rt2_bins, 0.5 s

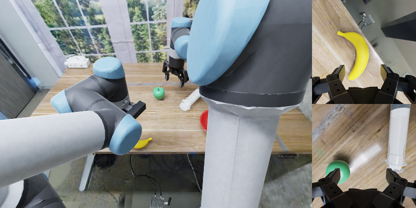R 631 -71 128, -4 2 -100, -65 -76 1, 85. L 348 143 121, 1 0 -100, -82 57 0, 66. Camera 7 12 628, 68 2 -73, 1 -100 -2

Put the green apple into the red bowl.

0 134 156 123 126 125 130 1 128 128 128 128 128 128 58
